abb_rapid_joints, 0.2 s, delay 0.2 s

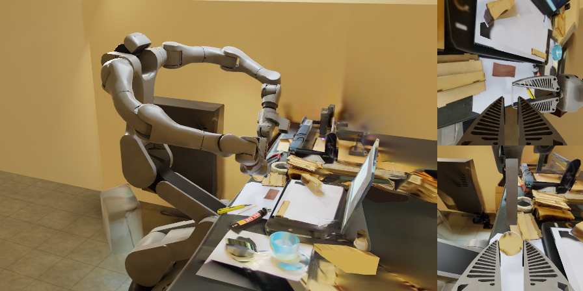R joints -23 -46 -77 -70 39 0 67, 534 -28 78, -7 79 -61, 100 9 0, 47. L joints -1 50 103 -81 -158 51 21, 531 24 108, 6 -67 -74, 6 -73 68, 26. Camera 958 -1669 818, -32 88 -34, 94 34 0
T_ROB_R: MoveAbsJ [-23.2,-46.0,-76.6,-70.4,38.6,0.1,66.8], vmax, fine, tool0;
T_ROB_R: g_MoveTo 47.0;
T_ROB_L: MoveAbsJ [-1.3,50.4,103.0,-81.0,-158.3,50.8,20.6], vmax, fine, tool0;
T_ROB_L: g_MoveTo 25.8;

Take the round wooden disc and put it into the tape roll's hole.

T_ROB_R: MoveAbsJ [-23.2,-46.0,-76.5,-70.4,38.6,0.1,66.8], vmax, fine, tool0;
T_ROB_R: g_MoveTo 35.3;
T_ROB_L: MoveAbsJ [1.3,47.1,102.9,-79.5,-156.5,48.1,18.5], vmax, fine, tool0;
T_ROB_L: g_MoveTo 20.2;
